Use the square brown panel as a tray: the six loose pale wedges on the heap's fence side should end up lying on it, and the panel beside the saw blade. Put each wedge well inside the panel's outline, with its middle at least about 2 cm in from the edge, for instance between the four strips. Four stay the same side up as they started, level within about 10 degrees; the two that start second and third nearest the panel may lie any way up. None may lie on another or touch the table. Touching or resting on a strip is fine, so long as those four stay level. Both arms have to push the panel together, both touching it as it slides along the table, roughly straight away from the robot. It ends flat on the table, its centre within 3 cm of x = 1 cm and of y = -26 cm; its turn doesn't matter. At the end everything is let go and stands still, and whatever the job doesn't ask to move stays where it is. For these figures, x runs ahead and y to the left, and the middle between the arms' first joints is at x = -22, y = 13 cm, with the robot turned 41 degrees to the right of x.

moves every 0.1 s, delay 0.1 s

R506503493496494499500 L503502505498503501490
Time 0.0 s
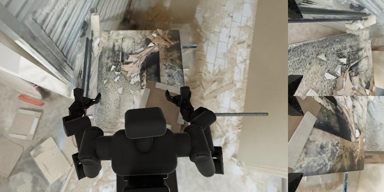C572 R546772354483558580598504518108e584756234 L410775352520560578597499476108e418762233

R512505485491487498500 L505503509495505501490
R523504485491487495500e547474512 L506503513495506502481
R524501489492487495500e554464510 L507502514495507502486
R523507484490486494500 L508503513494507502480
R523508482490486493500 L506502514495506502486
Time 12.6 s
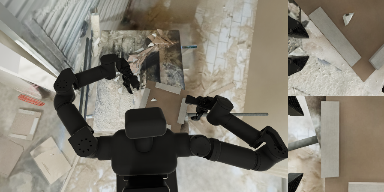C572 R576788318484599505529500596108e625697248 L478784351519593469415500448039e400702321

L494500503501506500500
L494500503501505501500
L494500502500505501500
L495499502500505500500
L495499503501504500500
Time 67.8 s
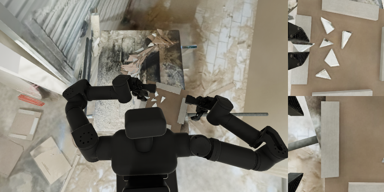C572 R576788318484599505529500596108e625697248 L500781337533594492477500403022e407723319

L531501479500503499490
L531501479500503499490
L532501479500503500490
L532501479500503500490
L529507481499503500490
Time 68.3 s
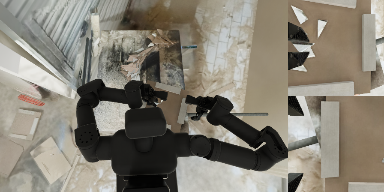C572 R576788318484599505529500596108e625697248 L516781326533594490472500404022e422727323

L524509487
L520510489501501501490
L516508493501502500490
L509506495
L504508498
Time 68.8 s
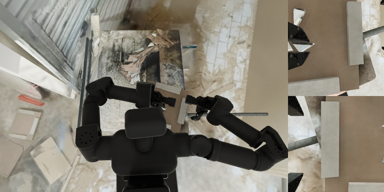C572 R576788318484599505529500596108e625697248 L526785319533594489468500405022e433725325

L502510500
L501511500
L501510500
L501508500
L501507500
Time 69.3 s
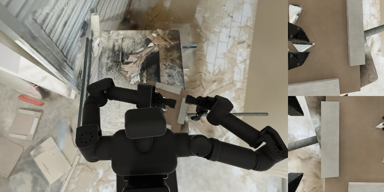C572 R576788318484599505529500596108e625697248 L527789319533594489468500405022e433727325

L501507501e500494503
L500507500e500493504
L499504504500499501514
L500503502500499501514
L501501501500500500512
